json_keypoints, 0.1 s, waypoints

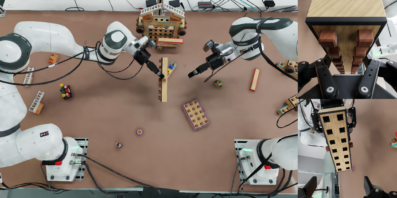R 362 -138 213, -42 85 -32, 38 -16 -91, 88. L 362 0 207, -62 -71 -34, -49 1 87, 64. Camera -49 58 1044, 33 1 -95, 1 -100 -1
{"right": {"points": [412.8, -239.6, 252.0, 341.6, -129.5, 262.4, 382.7, -146.4, 164.3]}, "left": {"points": [436.4, 85.4, 247.3, 341.8, 0.5, 243.6, 383.1, -0.5, 170.1]}}

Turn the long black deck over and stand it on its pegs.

{"right": {"points": [409.2, -175.2, 234.8, 331.5, -70.5, 251.9, 384.8, -71.0, 158.5]}, "left": {"points": [435.1, 89.1, 247.4, 350.5, 4.1, 224.6, 372.8, 3.7, 186.2]}}
